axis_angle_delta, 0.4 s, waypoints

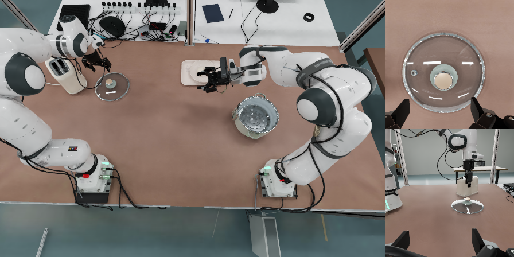R 443 -45 264, -2 98 -22, 100 2 0, 88. L 568 545 164, 0 0 -100, 2 -100 0, 88. Camera -170 -21 1092, 37 -1 -93, 2 -100 2

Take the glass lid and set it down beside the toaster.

done
